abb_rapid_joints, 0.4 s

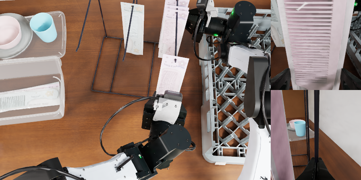R joints -4 136 85 50 -73 -3, 543 -125 172, 35 94 0, 93 -35 3, 4. L joints -64 97 44 27 -48 -19, 290 -74 162, 92 -23 -31, -24 -97 0, 60. Camera 32 25 892, 36 -2 -93, -5 -100 0
T_ROB_R: MoveAbsJ [-3.9,135.7,84.8,49.8,-73.2,-3.1], vmax, fine, tool0;
T_ROB_R: g_MoveTo 4.2;
T_ROB_L: MoveAbsJ [-64.5,97.3,44.4,27.2,-48.4,-18.9], vmax, fine, tool0;
T_ROB_L: g_MoveTo 60.4;

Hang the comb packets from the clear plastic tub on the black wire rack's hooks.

T_ROB_R: g_MoveTo 0.0;
T_ROB_L: MoveAbsJ [-62.9,99.6,45.2,29.7,-47.1,-17.7], vmax, fine, tool0;
T_ROB_L: g_MoveTo 19.4;
